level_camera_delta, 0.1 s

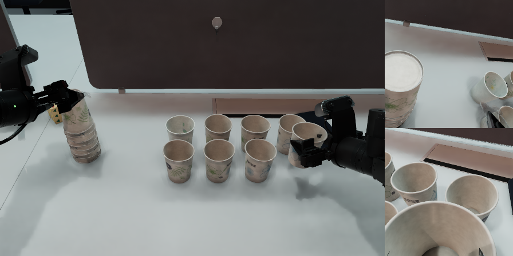R 247 468 504, -41 44 80, 91 8 42, 67. L -253 368 511, 41 44 80, 88 -41 -23, 81. Camera 583, 0 65 76, 100 0 0

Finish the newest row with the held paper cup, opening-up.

R500537500506495492490 L468509516519520533501
